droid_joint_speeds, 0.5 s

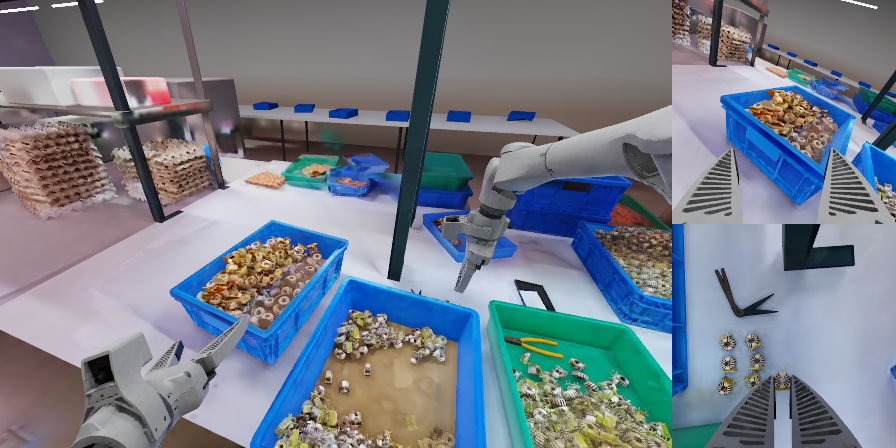R joints 33 -34 -136 -59 53 -30 57, 468 -328 52, 3 6 -100, 92 -40 0, 19. L joints 141 -18 -10 -166 -18 31 -11, 212 261 165, 92 0 -38, 13 -94 32, 119. Base. Camera -119 26 594, 87 0 -50, 0 -100 0

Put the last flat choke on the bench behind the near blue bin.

[-0.15, 0.02, 0.11, 0.11, -0.08, 0.03, 0.00, 0.95, 0.00, 0.00, 0.00, 0.00, 0.00, 0.00, 0.00, 0.01, 0.000, 0.000, 0.000]
